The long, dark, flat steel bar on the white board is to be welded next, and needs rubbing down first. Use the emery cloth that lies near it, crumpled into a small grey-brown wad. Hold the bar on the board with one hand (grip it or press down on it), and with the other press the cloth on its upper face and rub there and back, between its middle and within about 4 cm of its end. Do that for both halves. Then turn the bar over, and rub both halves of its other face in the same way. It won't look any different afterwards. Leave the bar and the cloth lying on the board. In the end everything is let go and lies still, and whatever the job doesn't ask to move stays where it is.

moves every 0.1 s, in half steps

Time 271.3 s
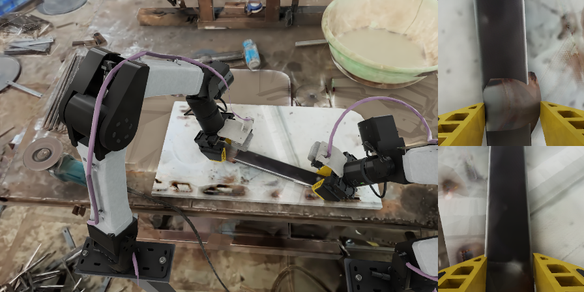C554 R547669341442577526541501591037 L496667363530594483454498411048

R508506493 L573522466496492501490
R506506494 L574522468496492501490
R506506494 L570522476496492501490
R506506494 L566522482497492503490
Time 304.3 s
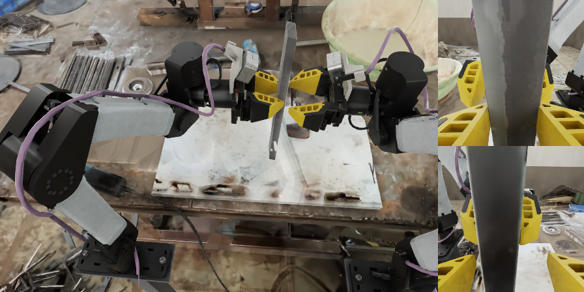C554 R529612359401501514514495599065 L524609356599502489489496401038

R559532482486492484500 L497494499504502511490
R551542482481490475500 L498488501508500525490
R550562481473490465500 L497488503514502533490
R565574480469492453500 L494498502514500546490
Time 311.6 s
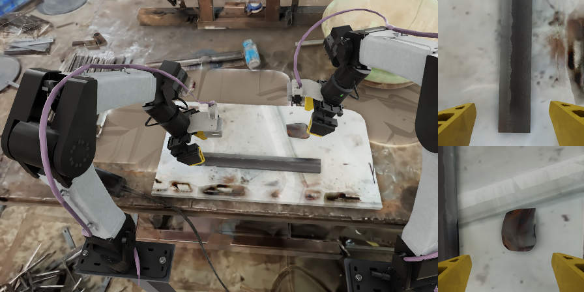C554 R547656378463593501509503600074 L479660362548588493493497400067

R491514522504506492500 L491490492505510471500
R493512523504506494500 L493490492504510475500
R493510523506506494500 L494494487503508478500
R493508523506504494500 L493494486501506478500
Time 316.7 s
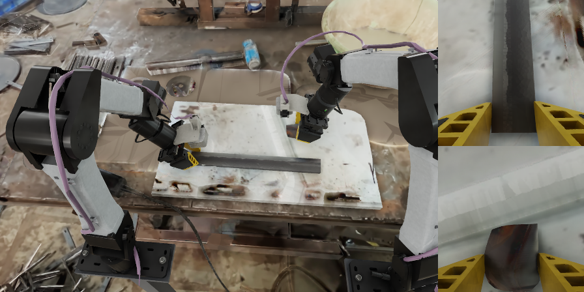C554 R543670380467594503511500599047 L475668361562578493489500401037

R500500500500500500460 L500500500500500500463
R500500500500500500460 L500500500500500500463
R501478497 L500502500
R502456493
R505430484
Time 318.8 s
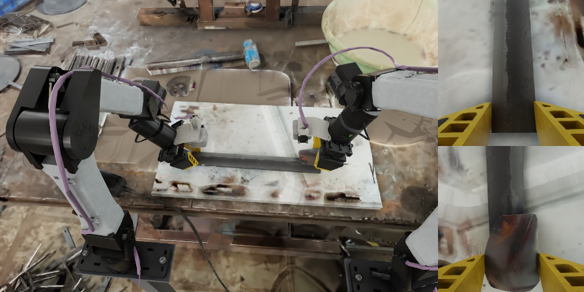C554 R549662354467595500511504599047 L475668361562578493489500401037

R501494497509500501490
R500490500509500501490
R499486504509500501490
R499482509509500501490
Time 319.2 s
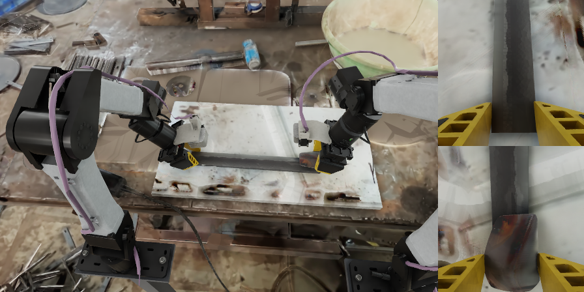C554 R549663353467595500511504599047 L475668361562578493489500401037

R499484509509500501490
R500484506509500501490
R500486506507500502490
R501492502
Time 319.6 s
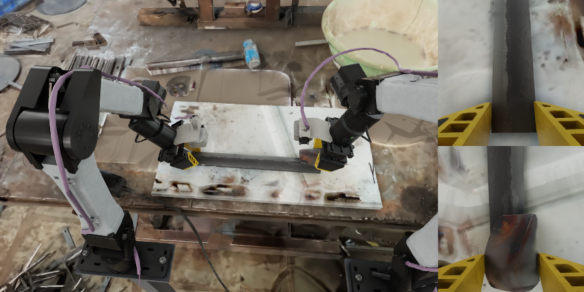C554 R549662354467594503511500599047 L475668361562578493489500401037

hold
hold
hold
R500516494499502498490
R500532487
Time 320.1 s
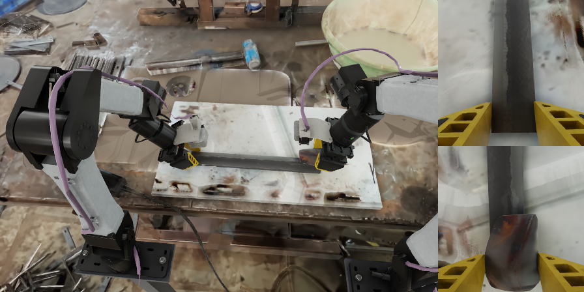C554 R549663353467594504511500599046 L475668361562578493489500401037

R501540489
R499538498500502500460
R499524509502502499460
R501520510501502497460
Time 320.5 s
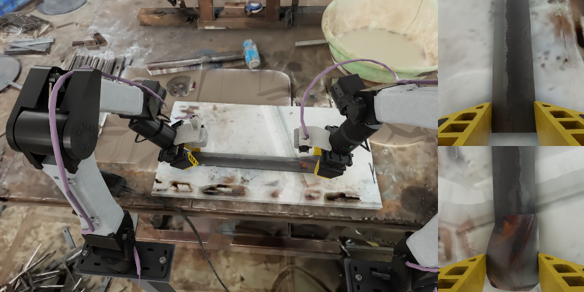C554 R549666351466594504512500599045 L475668361562578493489500401037

R506524498494502494490
R513532487489502491490
R496530489489502493490
R479522494492500496490
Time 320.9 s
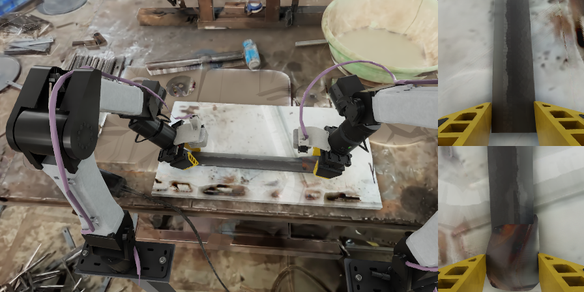C554 R549667352466594504512500599045 L475668361562578493489500401037

R452520502492500496490
R430520505493500498490
R429520508493500498490
R427520508492504496490
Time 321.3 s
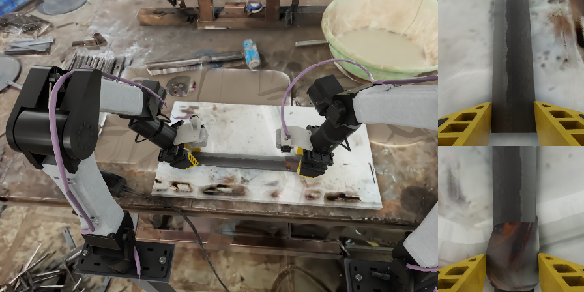C554 R538667353465594503509500600045 L475668361562578493489500401037

R424520507492506494490
R427522508494506494490
R424522507494506494490
R425524509494508494490
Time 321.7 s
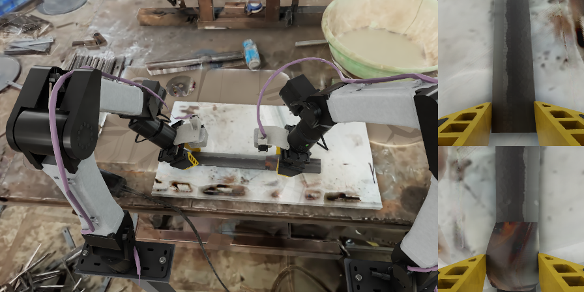C554 R525667354465594502509501600045 L475668361562578493489500401037

R431524509494506494490
R431524509496506493490
R433524508495506491490
R444524509495506491490
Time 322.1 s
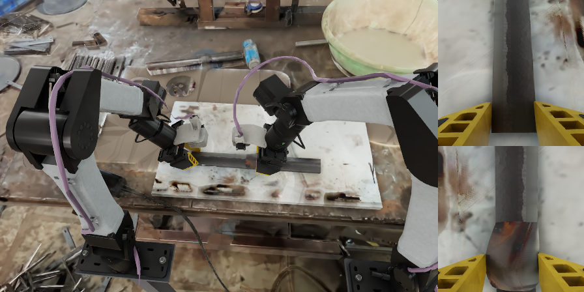C554 R514667355465594502509501600045 L475668361562578493489500401037

R458522506495506491490
R513530494492508484490
R554540484490510478490
R565542480490508476490
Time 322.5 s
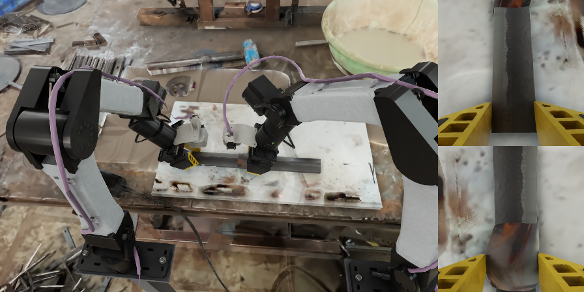C554 R509667356464593503510501599045 L475668361562578493489500401037

R590542471487508475490
R614544467485508474490
R626546465484506472490
R631544463485504474490
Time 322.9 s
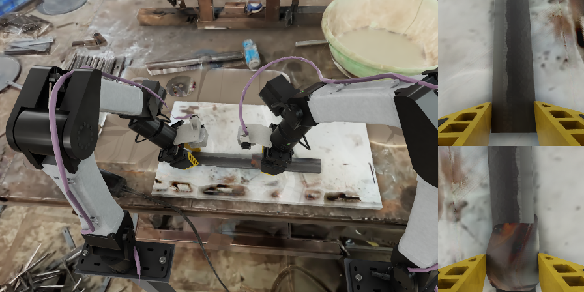C554 R517667356465594504514501599045 L475668361562578493489500401037

R630542460485500475490
R620540457484500478490
R620538457485498480490
R620536457485498480490
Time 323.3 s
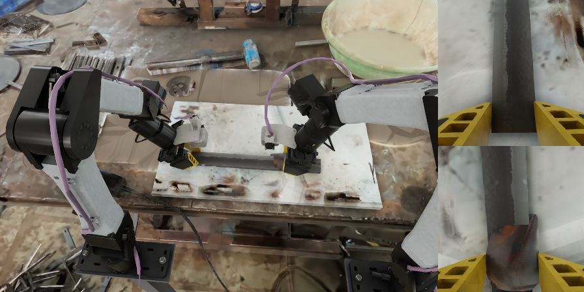C554 R533668355466594506515499599045 L475668361562578493489500401037

R609536454483496481490
R605532454483496482490
R601530455484494484490
R589528457484496484490
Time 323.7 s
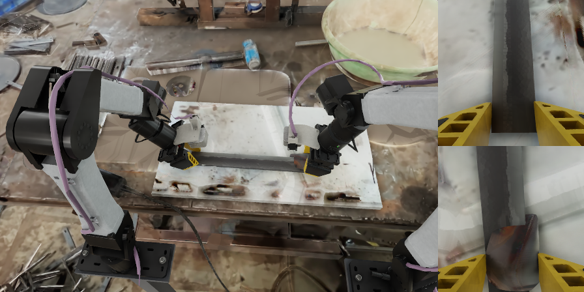C554 R545668354467594507516498599045 L475668361562578493489500401037

R575526459485496486490
R522522467485492493490
R483518476487490498490
R452518483489492498490
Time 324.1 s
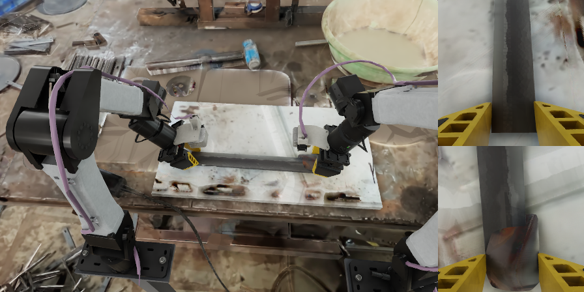C554 R548668353467594507514498599045 L475668361562578493489500401037

R427516491489494498490
R425518496489498498490
R425518503490502497490
R424520507490506497490
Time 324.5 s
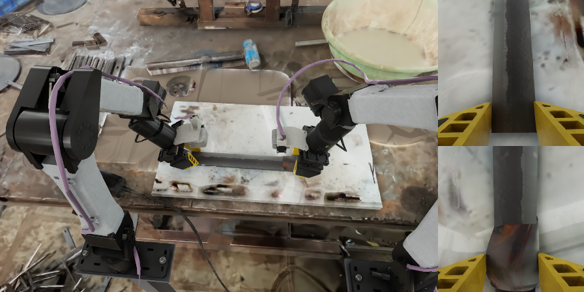C554 R535667353465594503509500600045 L475668361562578493489500401037

R427520508492506496490
R422522508492506494490
R423522510494506494490
R429524509493506492490
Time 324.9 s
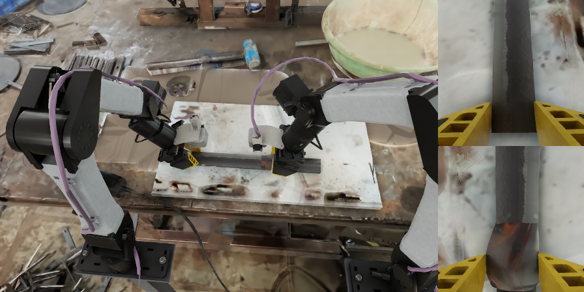C554 R522667354465594502509501600045 L475668361562578493489500401037

R437524509495506491490
R449524507495508491490
R460524505495508491490
R472524503496506493490
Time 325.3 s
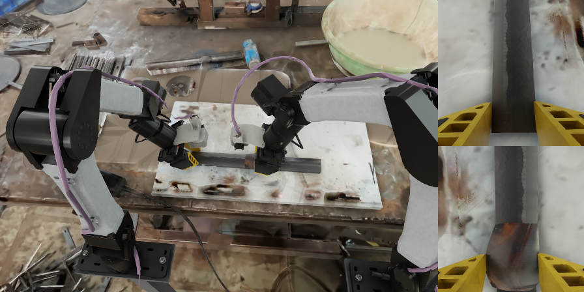C554 R513667356465594502510501600045 L475668361562578493489500401037

R478524503496504493490
R480522505496504493490
R480522505497504492490
R491510505500504494490
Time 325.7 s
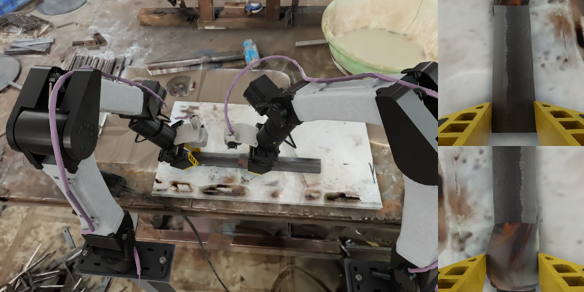C554 R509667356465593502511502599045 L475668361562578493489500401037

R502500506502504495490
R504500507502504495490
R504502507502502495490
R504500507502502495490
R504500507502502495490
R504502507502502495490
R504502507502502495490
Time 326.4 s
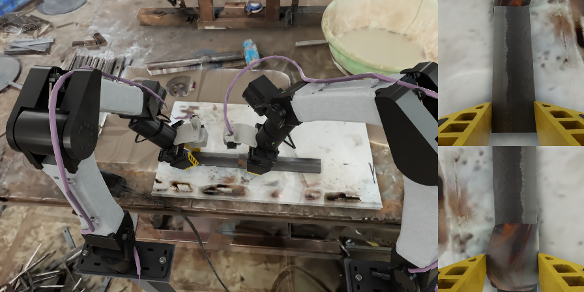C554 R509667356465594503512502599045 L475668361562578493489500401037

R504500507
R502500506
R501500504
hold
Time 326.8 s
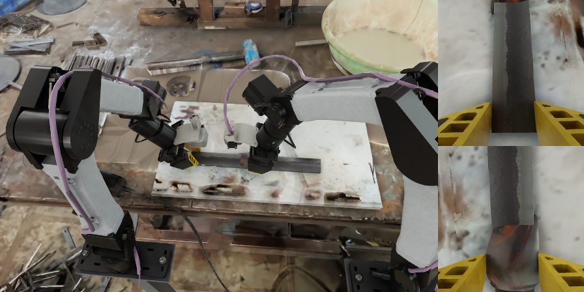C554 R510667357467594504513501599045 L475668361562578493489500401037

R496500501
R496500501
R496500501
R496502501
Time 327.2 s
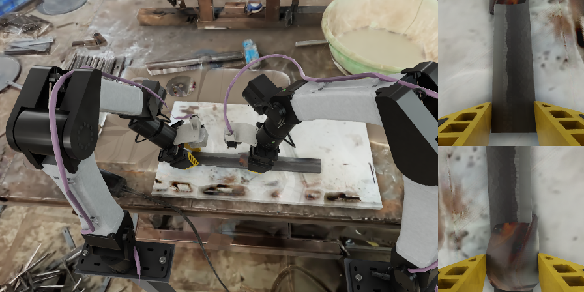C554 R510667357467594504513500599045 L475668361562578493489500401037

R497502499
R497502499
R497504499
hold
R498488501498500501526 L500492500500500500540
R498474501498500501526 L498484501500500500540
R506450498499500511523 L504460499501500510535
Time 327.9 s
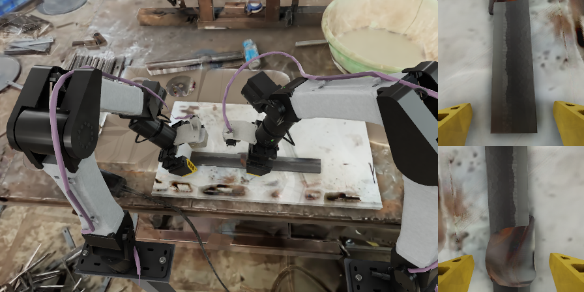C554 R509665358467594504513500599069 L475669361562578493489499401075

R515434495501500521500 L508434499502500518500
R546436486501500527500 L534424499504500524500
R571442484503498528500 L551420500507498525500
R573462484502496525500 L549438496506496523500
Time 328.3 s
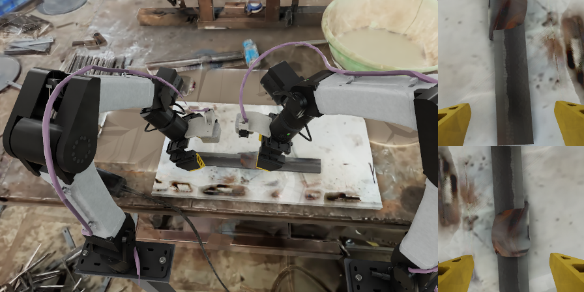C554 R516658357458591505516501599070 L482662360553585491484500401077

R571482484503494522500 L552460493503492522500
R568494483505492521500 L556472496503490520500
R576500480505490521500 L568474500506488517500
R551492489508490516500 L549476507506490511500
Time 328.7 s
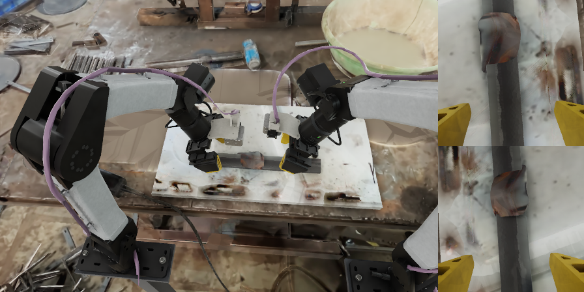C554 R530659355452588505517504598070 L493660356544589491483498401077

R549490489508490518500 L548482511506488511500
R557492487509490520500 L555486513506488511500
R573498477507490521500 L573484511508492512500
R556496483508492516500 L558480510508494506500
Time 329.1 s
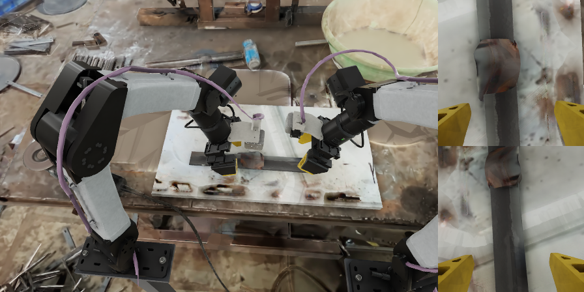C554 R539659355447585507517503599070 L501661355538592490484496401077

R542504479507488514500 L543490515508492506500
R532510476505488515500 L532498519508490504500
R536516475503490514500 L536502517508492504500
R531514481504494511500 L533496516509496501500
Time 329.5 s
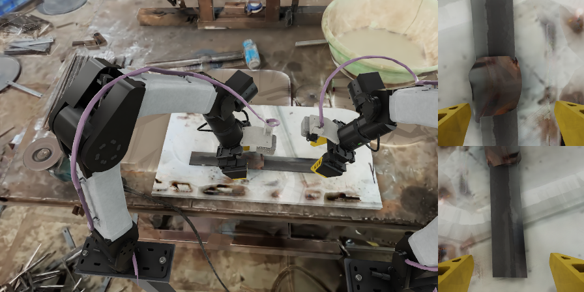C554 R546661354443582507515502599070 L506664354533594491486495401077

R511518483503492509500 L524490519509496497500
R500524483501492508500 L517488524511496494500
R497526486501494508500 L513490521509496495500
R497522486500496506500 L510490518507496496500
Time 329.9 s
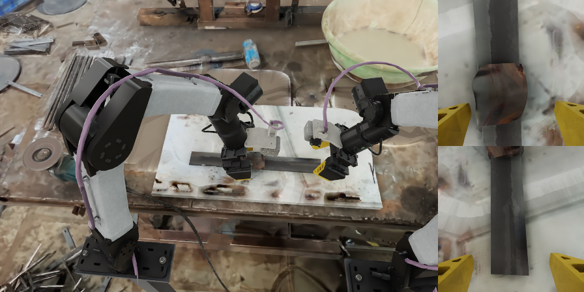C554 R548664353442581507513500599070 L508666354532594492487496401077

R498518488500496506500 L505492515507496496500
R499514490500498506500 L505494513507498496500
R498516488498498507500 L504498511505498496500
R499518485498498505500 L503500509
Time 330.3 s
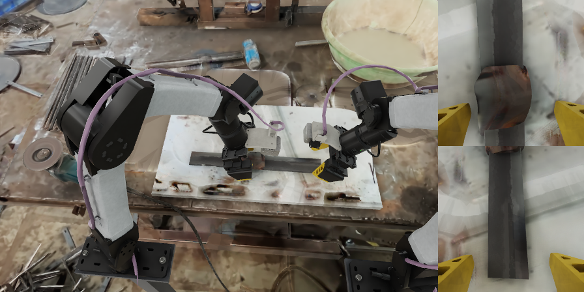C554 R548667353442581508513499599070 L509667355533594493487497401077

R499518485498498505500 L501502510
R499518485498498505500 L501502508
R499516485498498505500 L503496508
R499512485498498505500 L503492509
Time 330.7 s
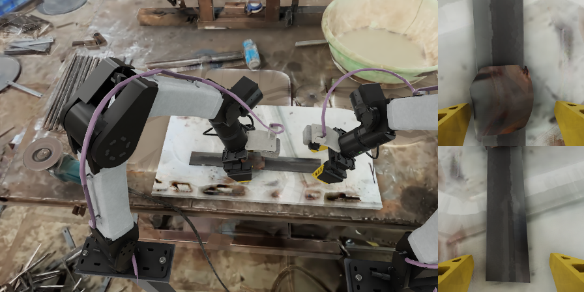C554 R548668354442581508513499599070 L509669355533594493487497401077

R499508485498498505500 L503488509506500498500
R499506485498498505500 L503488509
R499506484496498506500 L503488508
R499504485496498506500 L501488510
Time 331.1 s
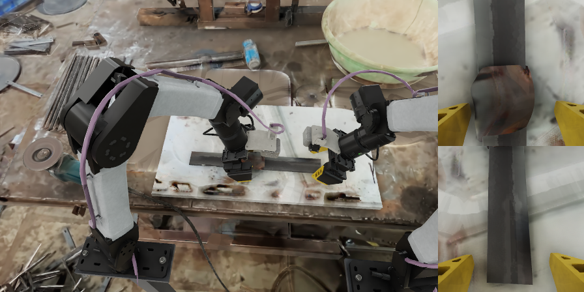C554 R548669353441580508512499599070 L509669355533594493487497401077

R499502492 L503488509
R500500494 L503488508
R501500496 L504488507
R501500496 L504488505
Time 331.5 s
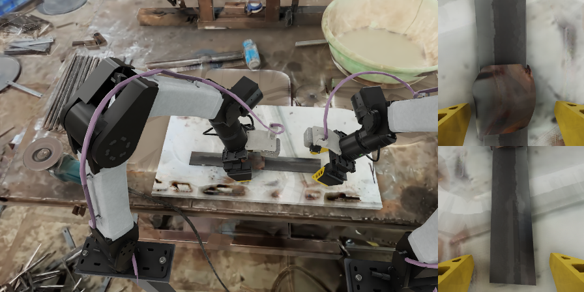C554 R548669352439579507511500599070 L509669355532594494488498401077

L506488504
L504488505
L504488505
L504490505
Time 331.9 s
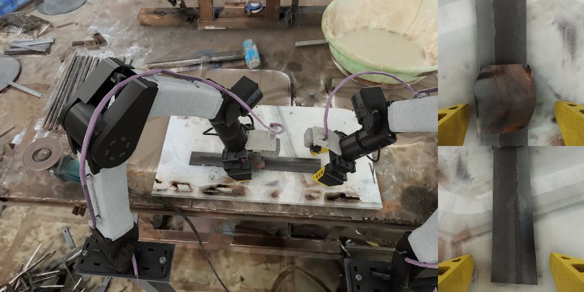C554 R548669352439579507511500599070 L509669355533594494488498401077

L505490502
L503494503
L503496501
hold
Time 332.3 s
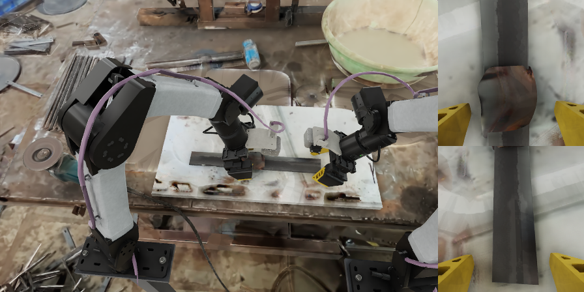C554 R548669352439579506511501599070 L509668356534594495488499401077

hold
hold
R501500502502500499460 L500500500500498500460
R500500500502500499460 L500500500500498500460
R501500502502502499460 L500500500500500500460
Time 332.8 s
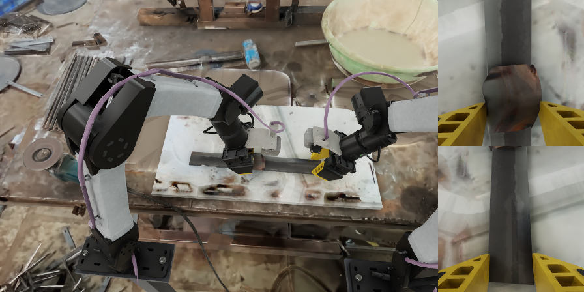C554 R548669352439579507511500599038 L509668356534594495488499401047

R500500500499500498463 L500502500500500500460
R500500500499500498463 L500502500500500500460
R500500500500500500463 L500502500500500500460
L497504497
R501502502 L494508496497500503490
L483518489494500508490
L475528483492500513490
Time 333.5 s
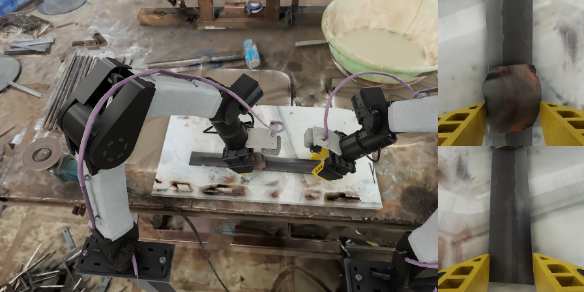C554 R548669352439579507511500599038 L509668356534594496488500401047

L458532483491498516490
L444534483489498518490
L417534486489498518490
L390536489489496518490
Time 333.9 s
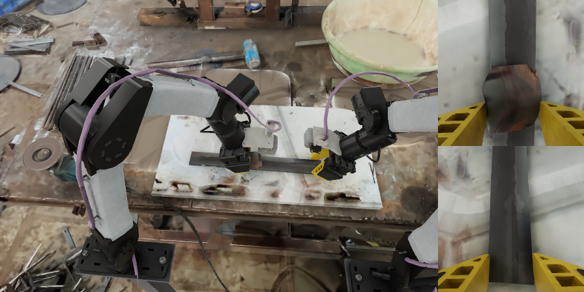C554 R548669352439579507512500599038 L507668357533594496488500401047

L389536485488498521490
L387534484488500519490
L386534482489504517490
L397532478487504517490
